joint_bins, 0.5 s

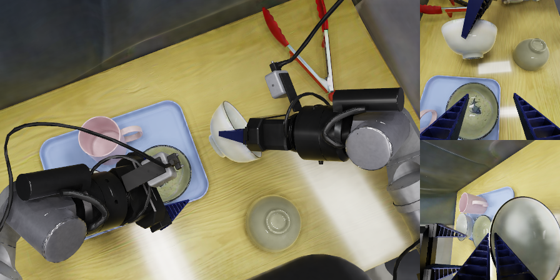R joints -3 -25 -2 -114 -67 66 -76, 380 -122 142, 52 66 -54, 7 -67 -74, 9. L joints -40 47 -46 -108 78 55 128, 328 -6 135, 4 -71 -71, -100 -5 0, 71. Camera 167 -5 1014, 23 -10 -97, -38 -93 0

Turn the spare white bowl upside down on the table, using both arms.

160 156 115 159 55 117 70 0 113 90 112 174 121 124 144 178
